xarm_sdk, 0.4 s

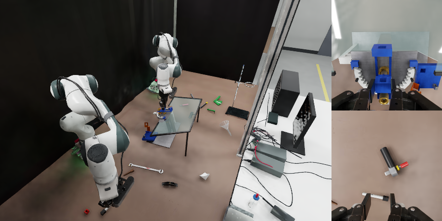R 533 -824 280, -4 5 -100, 3 -100 -5, 36. L 351 -43 249, 0 -1 -100, 16 -99 1, 30. Camera 954 -1103 1122, -39 70 -60, 88 48 0
right.set_servo_cartesian([532.8, -824.2, 280.3, -177.3, 2.3, 2.1])
right.set_gripper_position(343)
left.set_servo_cartesian([350.8, -42.6, 248.5, 179.2, -0.1, 9.1])
left.set_gripper_position(286)

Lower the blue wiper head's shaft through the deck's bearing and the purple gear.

right.set_servo_cartesian([532.8, -824.2, 280.5, -177.3, 2.3, 2.0])
right.set_gripper_position(340)
left.set_servo_cartesian([353.9, -43.3, 236.2, 180.5, 0.6, 8.4])
left.set_gripper_position(0)
